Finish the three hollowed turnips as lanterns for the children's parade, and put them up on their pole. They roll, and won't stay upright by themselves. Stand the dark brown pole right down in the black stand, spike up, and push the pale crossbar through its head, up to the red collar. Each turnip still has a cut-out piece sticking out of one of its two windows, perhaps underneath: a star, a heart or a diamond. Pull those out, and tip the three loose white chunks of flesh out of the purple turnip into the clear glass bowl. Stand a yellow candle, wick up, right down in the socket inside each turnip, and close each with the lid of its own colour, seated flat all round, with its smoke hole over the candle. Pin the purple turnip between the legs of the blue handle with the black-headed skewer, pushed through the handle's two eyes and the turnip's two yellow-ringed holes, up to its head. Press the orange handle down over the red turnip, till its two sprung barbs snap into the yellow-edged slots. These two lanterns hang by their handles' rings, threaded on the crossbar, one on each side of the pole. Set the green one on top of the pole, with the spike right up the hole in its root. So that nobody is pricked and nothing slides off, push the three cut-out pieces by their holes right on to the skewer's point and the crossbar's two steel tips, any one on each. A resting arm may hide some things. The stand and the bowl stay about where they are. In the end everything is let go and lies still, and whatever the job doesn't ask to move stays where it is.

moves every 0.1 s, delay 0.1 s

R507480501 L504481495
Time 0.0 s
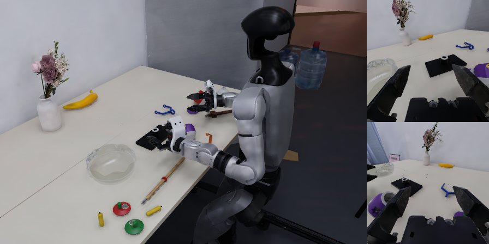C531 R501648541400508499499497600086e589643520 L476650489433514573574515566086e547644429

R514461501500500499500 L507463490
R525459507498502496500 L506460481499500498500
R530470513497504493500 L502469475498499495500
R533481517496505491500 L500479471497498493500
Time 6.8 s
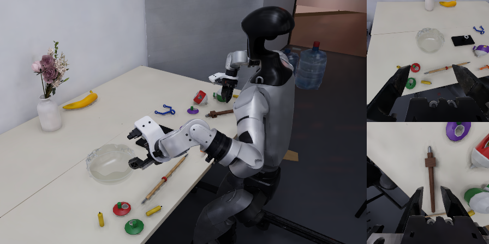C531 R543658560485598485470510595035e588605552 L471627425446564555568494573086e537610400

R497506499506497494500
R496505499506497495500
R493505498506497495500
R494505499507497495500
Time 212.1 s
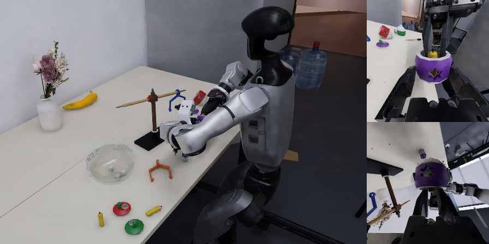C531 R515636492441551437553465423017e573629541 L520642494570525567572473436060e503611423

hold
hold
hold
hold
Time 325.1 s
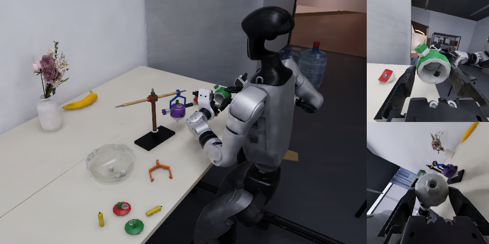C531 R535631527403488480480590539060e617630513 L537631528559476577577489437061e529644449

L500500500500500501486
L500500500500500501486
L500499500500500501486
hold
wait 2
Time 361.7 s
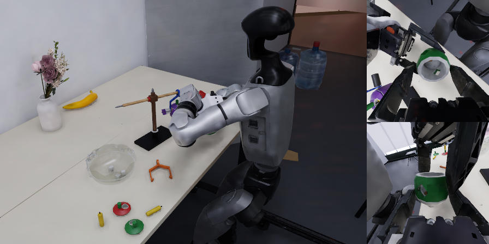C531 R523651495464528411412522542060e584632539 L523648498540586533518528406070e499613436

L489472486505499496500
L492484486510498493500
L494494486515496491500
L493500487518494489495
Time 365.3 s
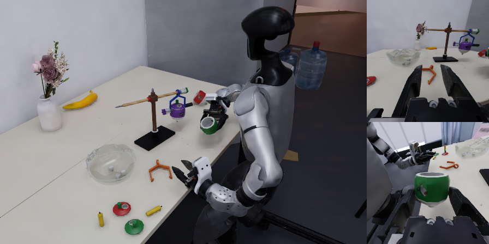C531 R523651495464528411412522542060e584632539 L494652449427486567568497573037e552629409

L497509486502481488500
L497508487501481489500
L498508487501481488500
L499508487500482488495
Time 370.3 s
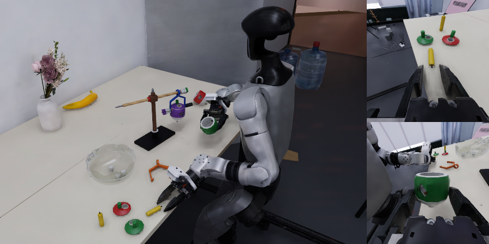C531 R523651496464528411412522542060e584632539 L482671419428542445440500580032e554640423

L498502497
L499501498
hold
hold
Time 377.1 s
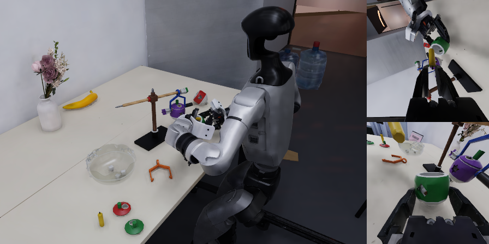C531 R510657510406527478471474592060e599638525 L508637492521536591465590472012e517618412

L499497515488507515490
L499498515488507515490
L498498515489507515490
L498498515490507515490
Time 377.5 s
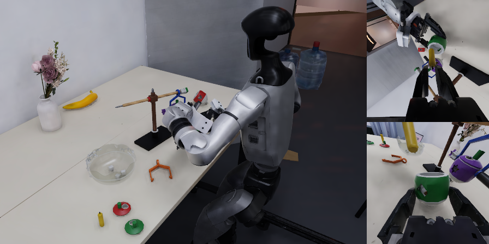C531 R510657510406527478471474592060e599638525 L508637497520554582444575464012e508614418

L497498514490507516490
L497498513491506516490
L496499509494504511490
L498501506497502506490
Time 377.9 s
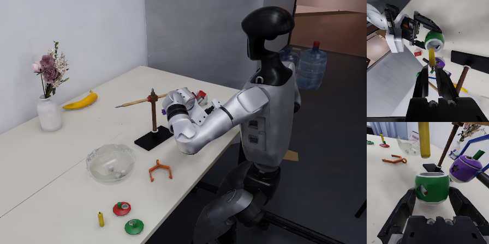C531 R510657510406527478471474592060e599638525 L507637502515567573426557463012e502612426

L499502506499501503490
L498501508500500504490
L498500508500500504490
L498500508500500504490
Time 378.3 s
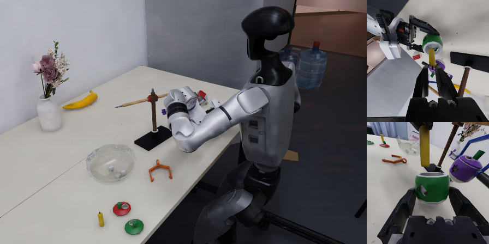C531 R510657510406527478471474592060e599638525 L508639503514571569423551463012e501613429

L498498507501500503490
L498496506
L497494505
L497493505
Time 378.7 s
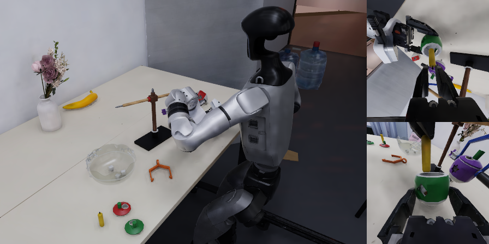C531 R510657510406527478471474592060e599638525 L508641504512572568421549462012e501613431

L497493504
L497493504
L497493504
L497493504
L497493504
L498494503
L498495502
L499496502
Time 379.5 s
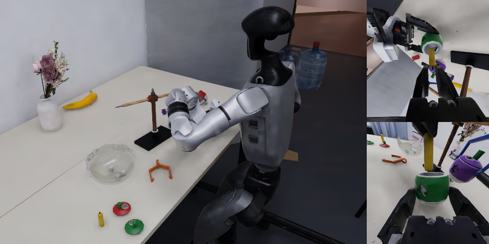C531 R510657510406527478471474592060e599638525 L508640504511572569421548463012e500613431

L499496502
L499497502
L499497502
L499497501
L499497501
L499497501
L499497501
L499497501
L499498501
L499498501
hold
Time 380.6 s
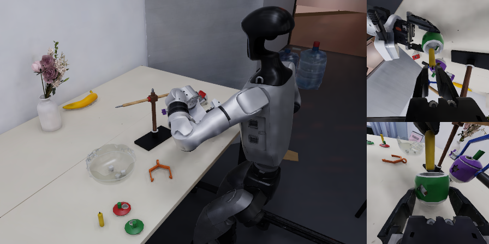C531 R510657510406527478471474592060e599638525 L508640505512571569421549463012e500613431

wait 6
L502503501
L505506502499499500490
L507509502
L509510502498500500490
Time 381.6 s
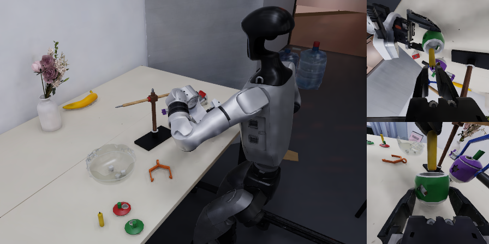C531 R510657510406527478471474592060e599638525 L508640506511571570422549462012e500614432

L508511503
L507511503
L505511502
L504510502
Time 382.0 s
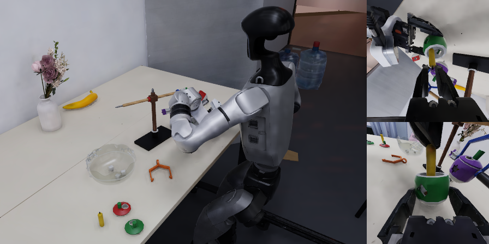C531 R510657510406527478471474592060e599638525 L511643507511572569422549461012e501616433

L505509503
L505509503
L504508502
L503506500
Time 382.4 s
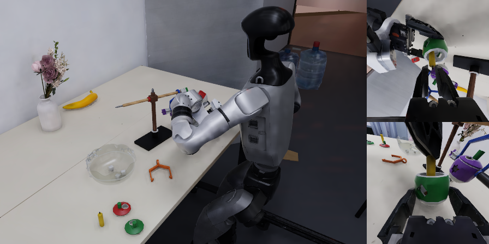C531 R510657510406527478471474592060e599638525 L511645508511572569422549461012e501618434

L503503500
L503502500
L503502500
L503502499
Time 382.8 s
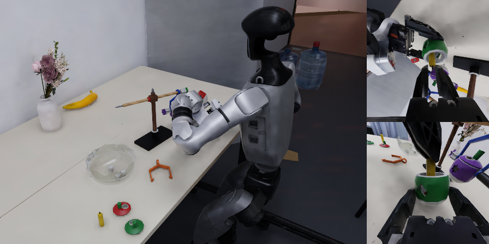C531 R510657510406527478471474592060e599638525 L512646508510572569422549461012e502619434

L503502499
L503502499
L502502500
L502502500
L502502499
L503502499
L503502499
L502502499
L502502499
L502502499
L502502499
L502502499
L502502499
L502501500
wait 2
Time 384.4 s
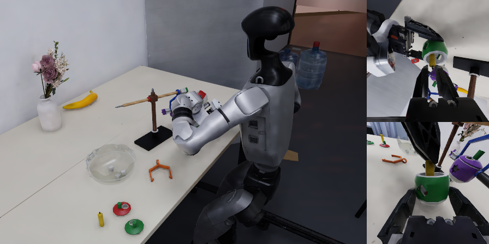C531 R510657510406527478471474592060e599638525 L512647508511572569422549461012e502619434

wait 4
L501501499
L501502498
L501502498
hold
hold
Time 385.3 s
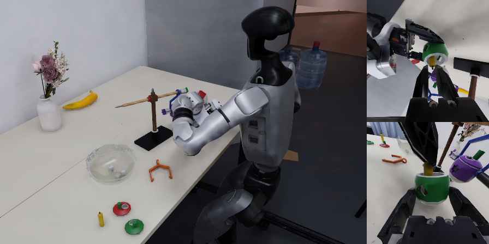C531 R510657510406527478471474592060e599638525 L513647508511572568421549462012e502619434

hold
L498501500
hold
hold
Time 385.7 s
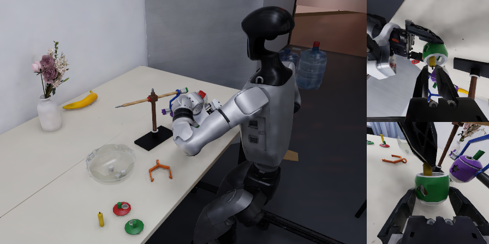C531 R510657510406527478471474592060e599638525 L513647507511572568421548462012e502619434

hold
L498501501
L498501501
hold
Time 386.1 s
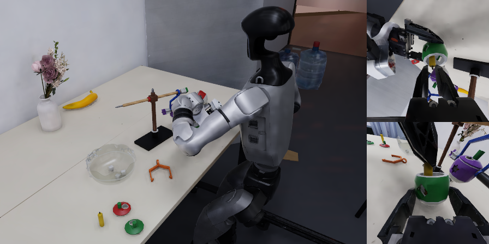C531 R510657510406527478471474592060e599638525 L512647508511572569422549461012e502619434

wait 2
L501500501
hold
L501501501
hold
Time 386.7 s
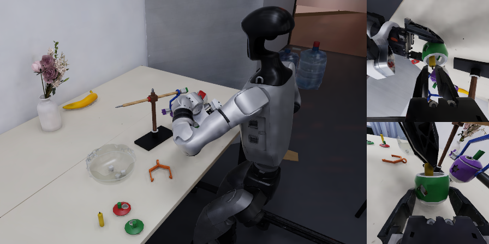C531 R510657510406527478471474592060e599638525 L512647508511572569422549462012e502619434

L501502501
L500502501
L501502501
L500503500
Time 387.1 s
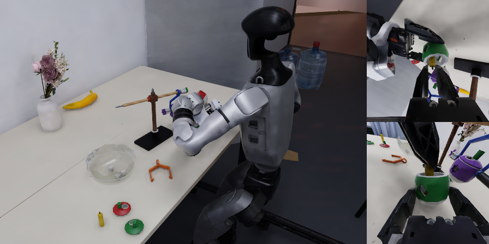C531 R510657510406527478471474592060e599638525 L513648508511572569421549462012e502620434

L501503500
L501503501
L502504502
L502505502
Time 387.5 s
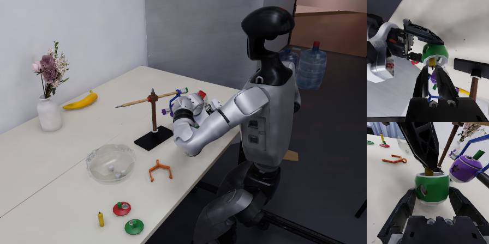C531 R510657510406527478471474592060e599638525 L513649508511572569421548462012e502620434

L502506502
L503506502
L502504502
L501502501
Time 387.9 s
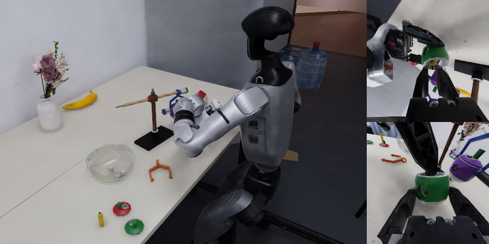C531 R510658511406528478471474592060e600638525 L513650509511572569421548462012e503621435

hold
R499498499
hold
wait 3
R499498499 L500499499
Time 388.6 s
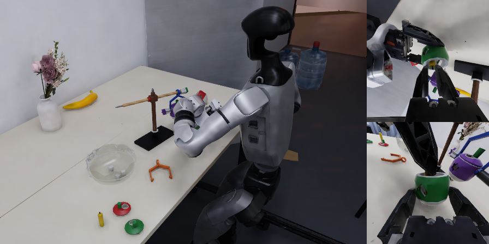C531 R510658511406528479471474592060e600638525 L513650509511572569421548461012e503621435

L499498498
L499498498500500499514
L499498499500500500506
hold
L503498500
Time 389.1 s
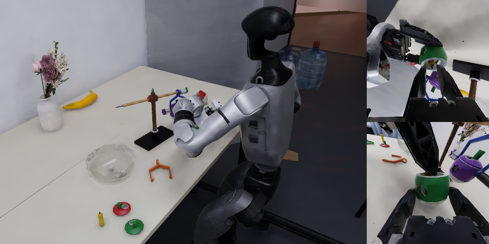C531 R510657510406527478470474592060e599638525 L513651509510572568422548460019e503621435

L503498500
L502498500
L503498500
L498486496501500499500
L494474492501500498500
R501502501 L496468497503496493500
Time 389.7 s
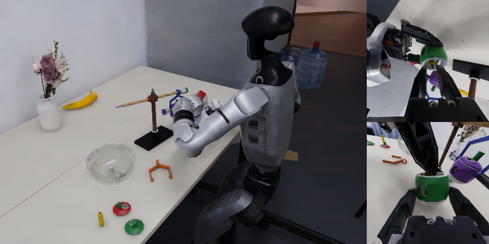C531 R510657510406527477470474592060e599638525 L512649508510572568422549460018e502620434

R501503501 L501469504505493487500
R501503501 L504472508507490483500
R501502501 L502473507508488483500
R502503501 L500475505509487483500
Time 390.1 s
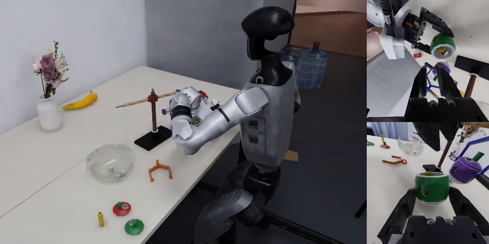C531 R510657510406526477470473592060e599638525 L512639509515566573434562457018e502618432

R501502501 L498476503509487484500
R501502501 L495477501509487484500
R501503501 L493477499509487484500
R501502501 L491479497510487484500
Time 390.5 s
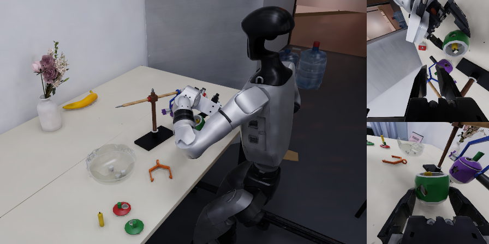C531 R510657510406527478470474592060e599638525 L512632510515555582456578455018e504619429

R501502501 L490481495510487485500
R501502501 L488483493510487485500
R501502501 L486484491511487486500
R501502501 L484486488511487486505
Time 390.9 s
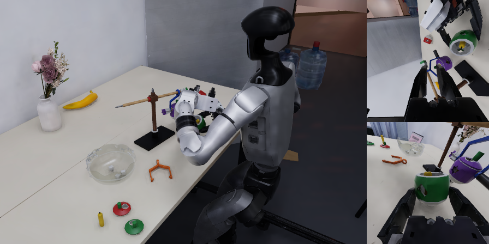C531 R510657510406527478470474592060e599638525 L509627508511543589480589459018e508621424

R501502501 L483487487511487486505
R501502501 L483488485511488487500
R501502501 L482490483512488487500
R501502501 L481492480512488487500
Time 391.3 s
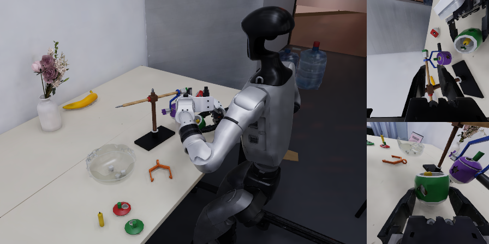C531 R510657510406527478470474592060e599638525 L503625504502530595504595469022e514623417

R501502501 L479494479511487487500
L479495478511487487500e522507488
L479497476512488487500e522508491
L478499474512488487500
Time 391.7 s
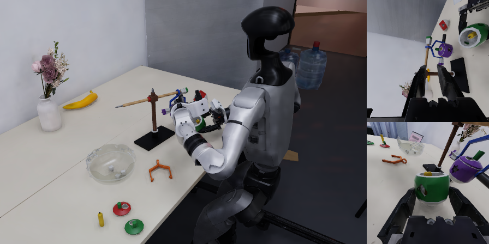C531 R510657510406527478471474592060e599638525 L495625496490518598525596485022e522624412

L479501472511488487500
L479503471512487487500
L479504469512487487500
L479506467512488487505
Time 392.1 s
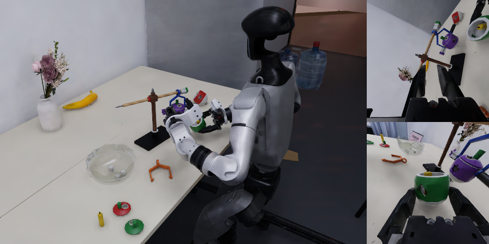C531 R510658510406527478470474592060e599638525 L488627486476508597543590503022e530627409

L480507466511488487505
L481509465511488487500
L482509464511487486500
L488505475508492491500
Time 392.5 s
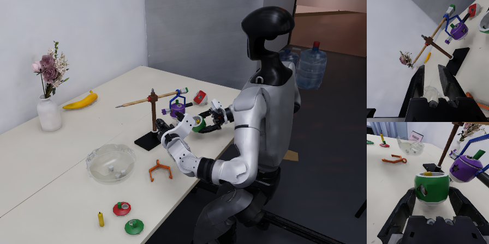C531 R510658510406527478470474592060e599638525 L480631475461501592555580522026e535628408

L489505475507492492500
L488508471508491490500
L491507475506492492500
L490508473507491491500
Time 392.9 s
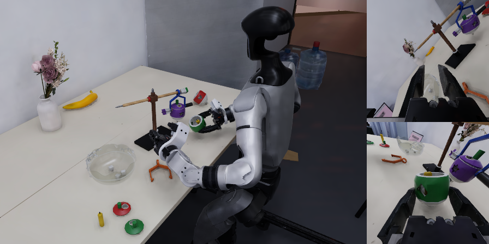C531 R510658511406527478471474592060e599638525 L476634465450498587561570536026e538628408

L490510470508490490500
L491508474506492492500
L492508472506492492500
L491510468507490490500
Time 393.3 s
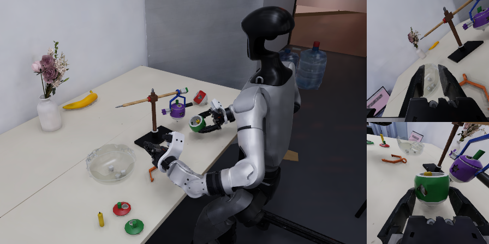C531 R510658511406527478471474592060e599638525 L472638456441498581564560549026e540629408

L493508472506491491500
L493510470506491491500
L493511467506490490500
L494509471505491491500
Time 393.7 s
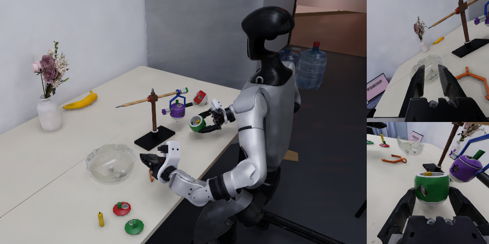C531 R510658511406527478471474592060e599638525 L469642447432499573564548560026e541629408

L495509470505490491500
L495513466505489489500
L496510471504491491500
L496510469505490490500
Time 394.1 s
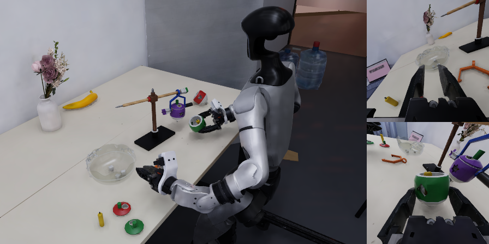C531 R510658511406527478471474592060e599638525 L467647437423503564561536571026e543629408

L497512465505488488500
L498509471504490491500
L499509470504490490500
L499510465504488488500
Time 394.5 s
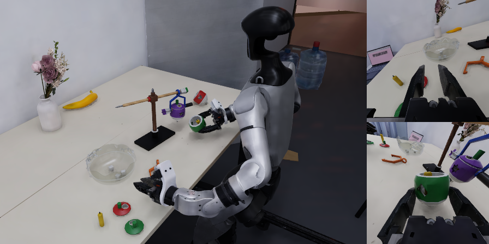C531 R510658511406527478471474592060e599638525 L466651427417510555555524580026e544628407

L501514459504486485500
L501512460504485485500
L500506472502490490500
L501504476502491491500
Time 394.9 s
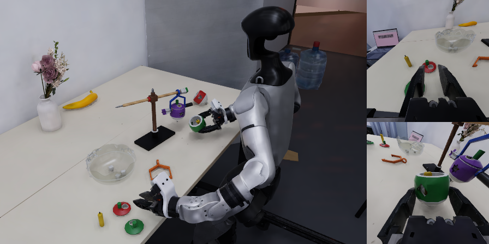C531 R510658511406527478471474592060e599638525 L466656415412522542544510589026e546625405

L502503478501492492500
L503503477501491492500
L501500484501494495500
L501499486500495495500
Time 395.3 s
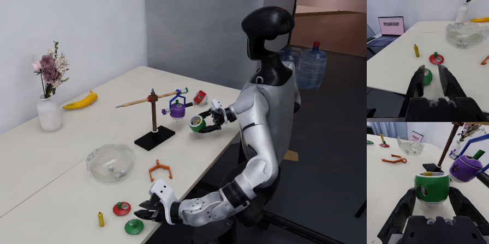C531 R510658511406527478471474592060e599638525 L467659408410530533536504593026e547623404

L502499487500496495500
L503499487499496495500
L502498489499496496500
L501498489499496497500
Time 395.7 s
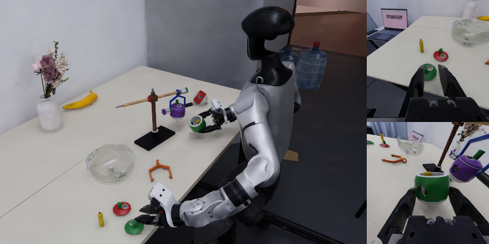C531 R510658511406527478471474592060e599638525 L468660404411536528530501595026e548621403

L501498490500496497500
L502498489500496497500
L501497492499498497500
L500496495
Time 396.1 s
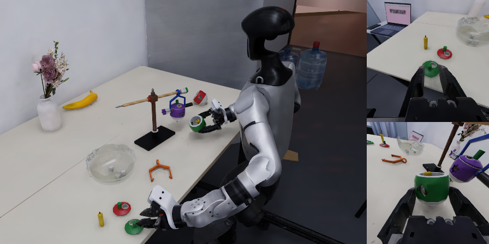C531 R510658511406527478471474592060e599638525 L468661401411539524525498597026e548620402

L500496497
L500496496
L500496497
L500496497
L500496497
L500496497
L500496497
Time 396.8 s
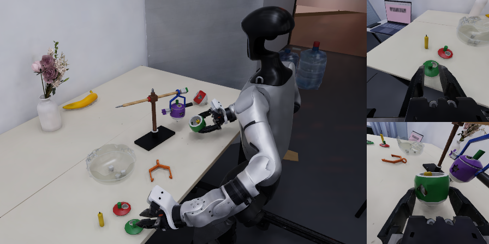C531 R510658511406527478471474592060e599638525 L468661401412540523525498597026e548620402

L500497498
L500497498
L500497498
L500497498
L500497499
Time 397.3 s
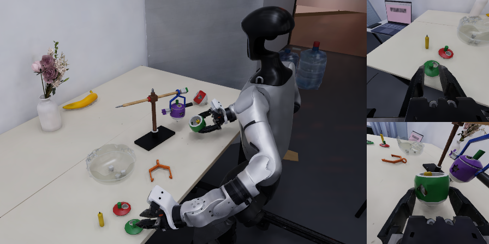C531 R510658511406527478471474592060e599638525 L468661400412540523525499597026e548619402

L500498499
L500498499
L500498499
L500498499
L499498499
L500498499
L500498499
L499498499
L500498499
L500498499
L500498499
L500498499
L498505500
L497510500499500500500
L497515500
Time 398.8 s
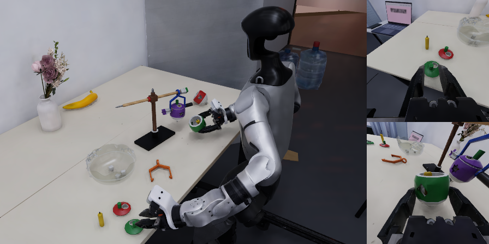C531 R510658511406527478471474592060e599638525 L468661400411539523525499597026e548620402

L500515499
L499511500
L497508501498500499500
L495507502
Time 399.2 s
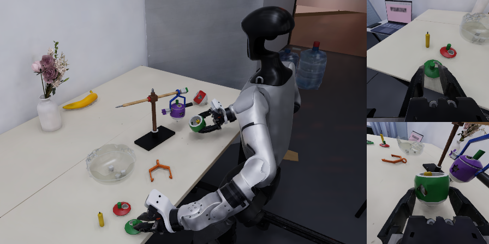C531 R510658511406527478471474592060e599638525 L466664401411540523524499597026e545623404

L494507502
L494507501
L497505500
L500503499
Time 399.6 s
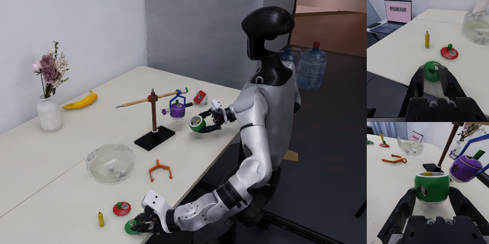C531 R510658511406527478471474592060e599638525 L464666401411540522524500597026e543624405

L501502500
hold
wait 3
L500501500499500499474
L500501500500500500474
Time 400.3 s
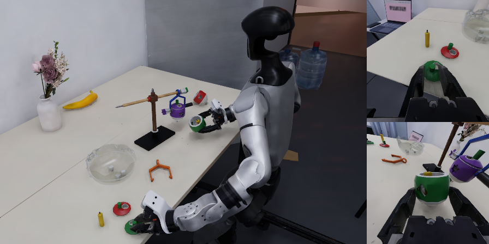C531 R510658511406527478471474592060e599638525 L464667401411540522524500597020e543624405

L500501500500500500487
L500501500500500500490
L500501500500500500490
L500501500500500500490
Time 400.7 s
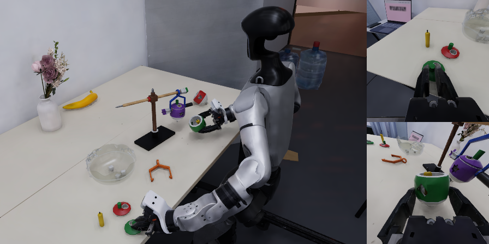C531 R510658511406527478471474592060e599638525 L464667401411541522524501597010e543624405

hold
hold
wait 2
R501495497495497504490 L501486503501501499490
R502490494490493507490 L502472504
